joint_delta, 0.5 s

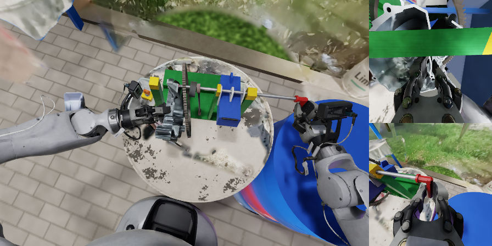R joints -23 -11 17 -111 -5 8 5, 543 -269 226, 87 41 -28, 40 -91 -8, 15. L joints 16 -27 15 -100 -69 -37 -17, 434 111 177, 47 -88 2, -2 1 100, 7. Camera 233 -4 805, 27 8 -96, 28 -96 0

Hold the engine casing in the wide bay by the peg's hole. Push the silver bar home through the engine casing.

R591426532472566600781485 L497500495495495492498493
